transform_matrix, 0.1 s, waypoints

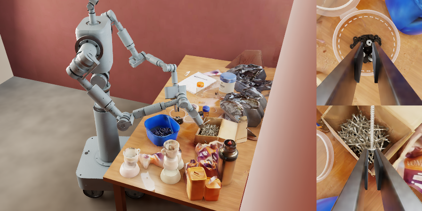R 649 -276 135, 46 20 -87, 40 -92 0, 9. L 505 -37 88, 9 -49 -87, -97 -25 4, 14. Base. Camera 406 -1745 1294, -2 83 -56, 100 2 0
right matrix: 0.794 0.396 0.461 0.649 0.343 -0.918 0.197 -0.276 0.501 0.001 -0.865 0.135; gripper: 0.009
left matrix: 0.233 -0.968 0.093 0.505 -0.838 -0.248 -0.485 -0.037 0.493 0.035 -0.869 0.088; gripper: 0.014
base: 0.000 0.000 0.000

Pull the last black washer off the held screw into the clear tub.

right matrix: 0.794 0.396 0.461 0.672 0.343 -0.918 0.197 -0.267 0.501 0.001 -0.865 0.092; gripper: 0.001
left matrix: 0.233 -0.968 0.093 0.507 -0.838 -0.248 -0.485 -0.054 0.493 0.035 -0.869 0.056; gripper: 0.007
base: 0.000 0.000 -0.001
